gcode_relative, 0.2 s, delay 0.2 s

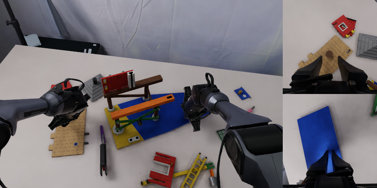R 457 -157 24, 28 9 -96, -91 -29 -29, 9. L 359 276 59, 26 41 -87, 86 -50 2, 47. Camera -16 -55 734, 60 10 -79, 16 -99 0

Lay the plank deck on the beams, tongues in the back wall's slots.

T1 G91 G1 X0.0 Y0.0 Z0.0 A0.0 B0.0 C0.0 S8.2
T2 G91 G1 X0.0 Y0.0 Z0.0 A0.0 B0.0 C0.0 S48.0
